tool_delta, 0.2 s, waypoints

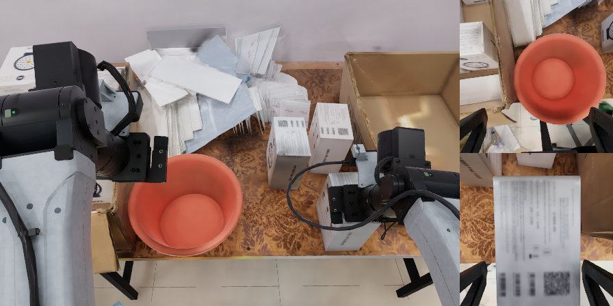R 256 558 285, 4 92 39, 100 -5 2, 94. L -161 406 282, 1 89 46, 100 -1 -2, 98. Camera 720, 0 80 60, 100 0 0

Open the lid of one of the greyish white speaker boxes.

R502501499499501500499
